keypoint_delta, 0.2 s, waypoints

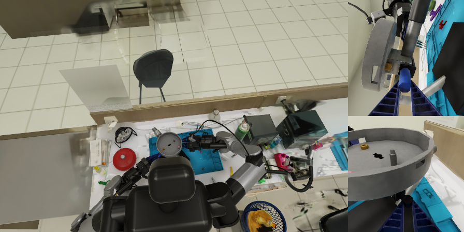R 0 1193 496, -96 27 11, 12 0 99, 15. L -126 1180 406, 79 2 61, 16 96 -23, 18. Camera 1323, -2 86 51, 100 2 0

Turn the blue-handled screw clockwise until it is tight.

R500501500503499515499499486 L501500499490482513507515491
